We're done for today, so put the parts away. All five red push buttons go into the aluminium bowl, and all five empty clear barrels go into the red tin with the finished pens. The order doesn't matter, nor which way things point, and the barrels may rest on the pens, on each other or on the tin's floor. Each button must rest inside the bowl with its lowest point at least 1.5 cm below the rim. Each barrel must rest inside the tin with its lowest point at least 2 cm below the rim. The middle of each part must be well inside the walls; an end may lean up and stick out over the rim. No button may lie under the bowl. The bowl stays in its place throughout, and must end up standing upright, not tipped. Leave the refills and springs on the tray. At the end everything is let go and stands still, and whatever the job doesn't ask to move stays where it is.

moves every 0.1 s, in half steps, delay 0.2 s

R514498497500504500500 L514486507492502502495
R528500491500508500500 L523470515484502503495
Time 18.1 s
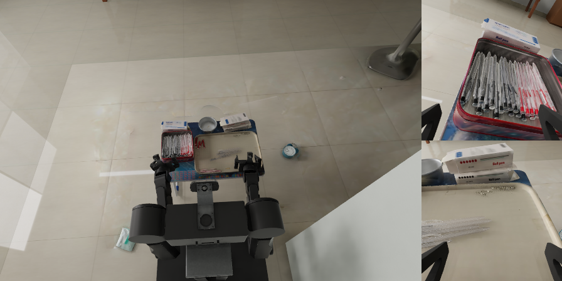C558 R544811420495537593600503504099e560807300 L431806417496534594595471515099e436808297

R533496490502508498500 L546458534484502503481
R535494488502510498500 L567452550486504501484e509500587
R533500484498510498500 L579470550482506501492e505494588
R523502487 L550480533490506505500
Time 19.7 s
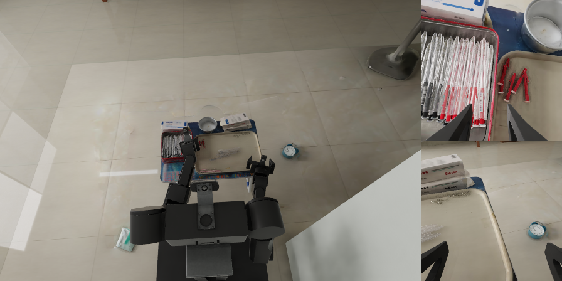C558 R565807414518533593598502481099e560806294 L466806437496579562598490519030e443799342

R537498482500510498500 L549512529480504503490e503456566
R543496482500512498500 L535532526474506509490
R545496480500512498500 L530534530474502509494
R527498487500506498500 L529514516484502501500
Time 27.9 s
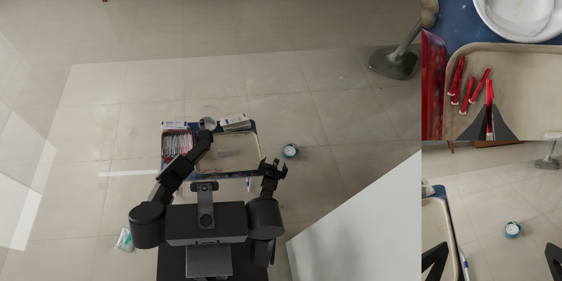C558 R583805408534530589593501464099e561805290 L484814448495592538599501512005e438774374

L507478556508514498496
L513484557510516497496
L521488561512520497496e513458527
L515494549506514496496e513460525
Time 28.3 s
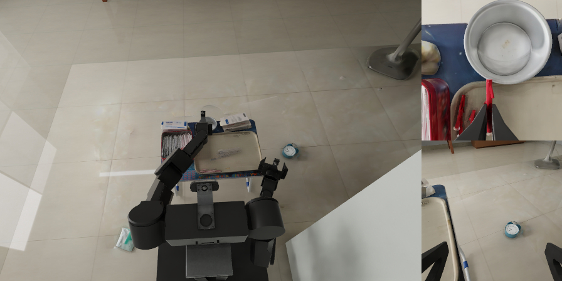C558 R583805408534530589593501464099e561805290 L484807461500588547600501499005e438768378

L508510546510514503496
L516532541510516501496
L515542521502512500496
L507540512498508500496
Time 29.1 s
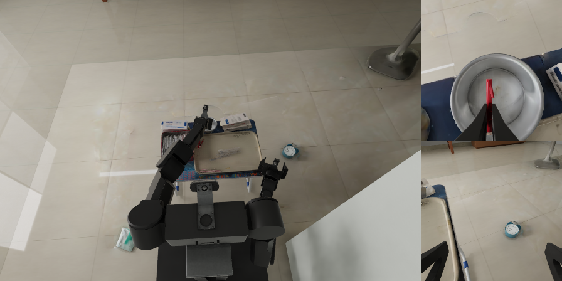C558 R583805408534530589593501464099e561805290 L487811477512580559598501479005e441759383

L512518501
L512520499498502498496
L514522497500502498496
L514522497
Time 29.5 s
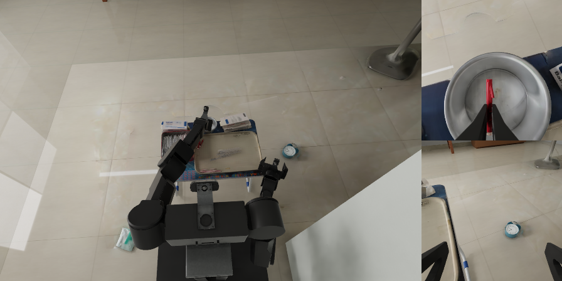C558 R583805408534530589593501464099e561805290 L487814478513579559597501476005e443759384

L514520495498502498496e512490505
L512514493
L506504496
L504502498498502500516
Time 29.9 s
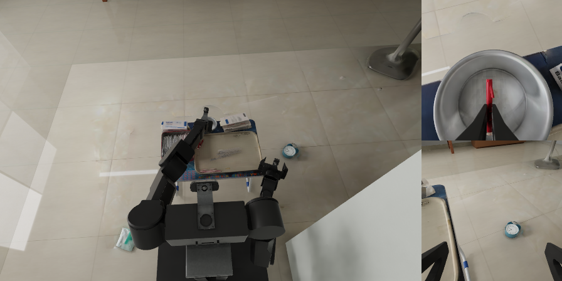C558 R583805408534530589593501464099e561805290 L488817478516579560597499475005e444758384

L506504496498502500516
L506502498500500500513
L502506498
L504506496
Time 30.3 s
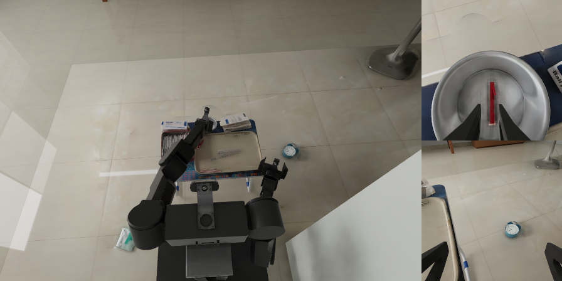C558 R583805408534530589593501464099e561805290 L488816478516579560597500474018e444757384

L504504496
L506502496
L506502498
L506502498
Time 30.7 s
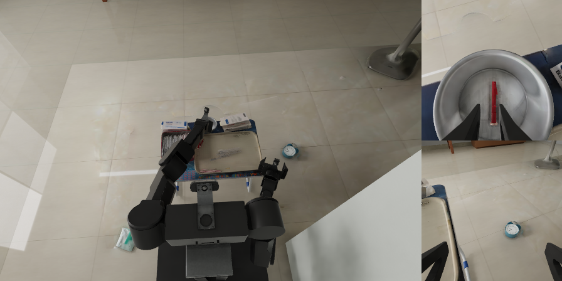C558 R583805408534530589593501464099e561805290 L488817478515579560597500475019e444757384

L504502498
hold
hold
hold
hold
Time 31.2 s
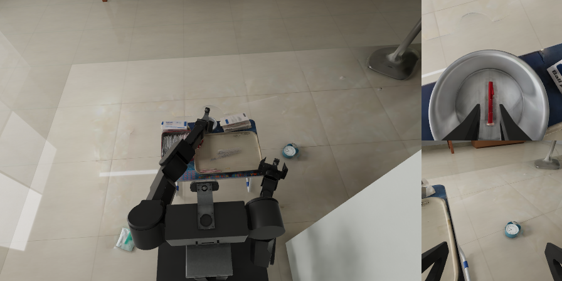C558 R583805408534530589593501464099e561805290 L489817478516579560597500475019e444757384

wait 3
L498480500
L498456500
L500430492498502500500
L493422484494502504500
L482444463486502507500
L479470445477504511500
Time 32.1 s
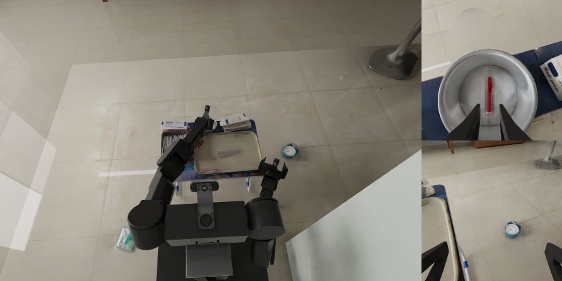C558 R583805408534530589593501464099e561805290 L488810475514582555597500476019e441757384

L486484463488504507500
L482498463486502507506
L477516441471500511506
L480516457482500509500
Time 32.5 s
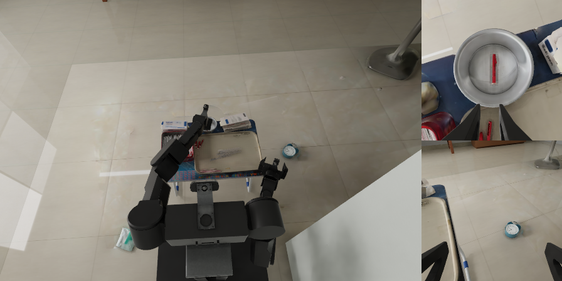C558 R583805408534530589593501464099e561805290 L485805467510590543597502475020e434757384

L478522459480500509500
L477528445471500511500
L480520463482500507500
L482524469480500507500e490486505
